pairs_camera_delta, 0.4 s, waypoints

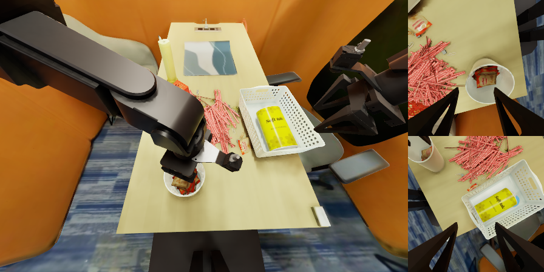R 262 -43 289, -36 34 87, 40 -78 47, 69. L -29 65 329, 5 51 86, -38 80 -46, 65. Base. Camera 444, 1 -51 -86

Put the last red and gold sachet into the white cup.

R: position x=+0 y=+0 z=+0 grip=-1 | L: position x=+65 y=-40 z=+34 rotation rx=-0.5 ry=-1.5 rz=-24.8 grip=-1 | base forward=+0 left=+0 turn_left=+0.0
